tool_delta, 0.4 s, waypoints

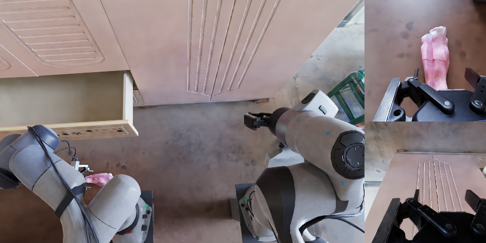R 234 639 232, -4 86 50, -100 0 -8, 88. L -527 1379 107, 59 81 -2, -2 -1 -100, 88. Camera 1445, -1 95 31, 100 1 0

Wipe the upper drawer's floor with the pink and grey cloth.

R500500500500500500501 L481499527501500501499
